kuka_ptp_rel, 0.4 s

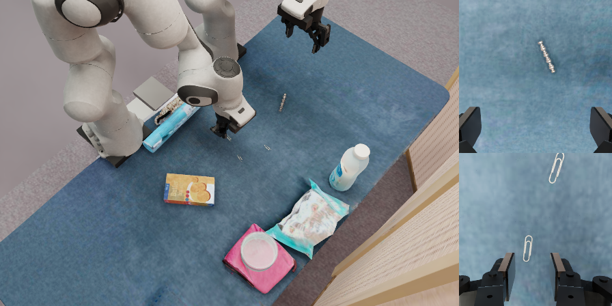R joints 41 3 2 -163 1 166 1, 264 -6 60, 0 1 -100, -6 -100 0, 29. L joints 0 -41 -1 -153 -1 113 45, 335 242 327, 2 0 -100, -100 2 -2, 85. Camera 699 -484 1163, -30 34 -89, 75 66 0

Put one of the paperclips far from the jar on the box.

R: PTP_REL {A1 1.44, A2 5.55, A3 -0.83, A4 1.34, A5 -0.72, A6 4.09, A7 7.27}
